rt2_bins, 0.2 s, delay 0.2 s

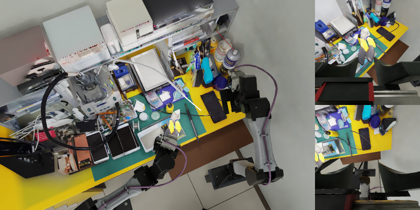R 264 -338 263, 45 1 -89, -2 -100 -2, 83. L 210 -42 180, 77 -53 -37, -58 -82 -2, 53. Camera 22 52 1463, 26 -7 -96, -27 -96 -1

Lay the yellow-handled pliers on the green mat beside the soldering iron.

0 128 129 127 128 127 128 10 118 116 118 129 129 121 219
